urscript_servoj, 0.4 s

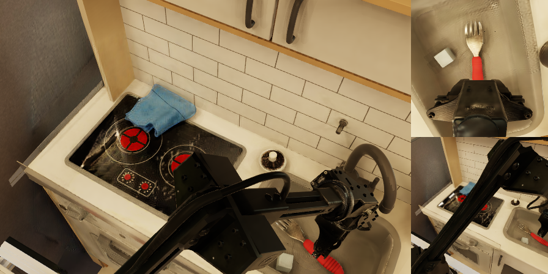R joints -32 46 -6 2 51 -107, 342 -216 66, 0 1 -100, 96 -29 0, 34. Camera 29 -168 729, 48 29 -83, 51 -86 0
servoj([-0.5595, 0.8009, -0.1080, 0.0360, 0.8825, -1.8626])
rq_move(99)

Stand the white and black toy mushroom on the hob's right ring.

servoj([-0.4485, 0.6151, -0.0963, 0.0512, 0.9988, -1.5358])
rq_move(97)
